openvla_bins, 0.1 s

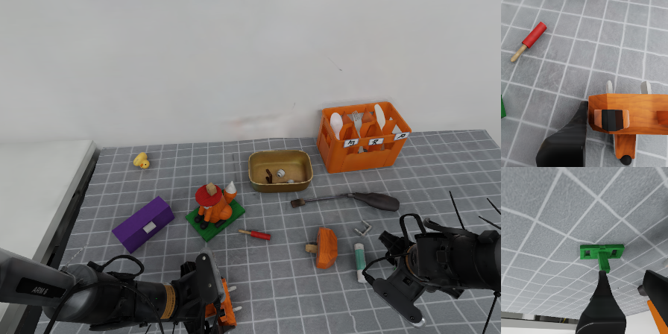R 315 193 555, 33 34 88, -67 -57 47, 40. L -55 261 541, 59 37 71, 29 73 -62, 82. Camera 616, -3 -66 -75

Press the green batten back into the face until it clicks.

128 128 128 129 128 129 104 128 128 128 128 128 128 106
